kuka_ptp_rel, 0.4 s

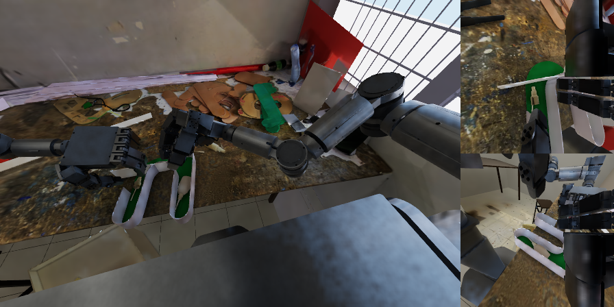R joints -11 87 146 101 -22 -65 -19, 309 68 223, -49 58 -65, -80 -2 59, 57, tips -108 -42 149, -132 -101 152, -108 -119 150, -51 -80 42, -35 -101 41. L joints -145 -63 -76 53 63 106 88, 390 261 95, 11 -1 -99, 49 -87 7, 52, tips -110 52 144, -124 106 147, -101 124 146, -47 84 40, -29 104 41. Torso joints 96. Base. Head -14 52. Camera 34 -16 568, 59 -15 -79, -25 -97 0

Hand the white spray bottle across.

R: GRIP(54.5)
L: PTP_REL {A1 -0.86, A2 1.09, A3 -0.38, A4 3.67, A5 -2.13, A6 -0.90, A7 -4.18}
L: GRIP(58.2)
L: SET_thumb({thumb_x 0.1, thumb_y -1.6, thumb_z 1.0})
L: SET_index({index_x -3.2, index_y 3.6, index_z 1.0})
L: SET_middle({middle_x -3.7, middle_y 4.5, middle_z 0.8})
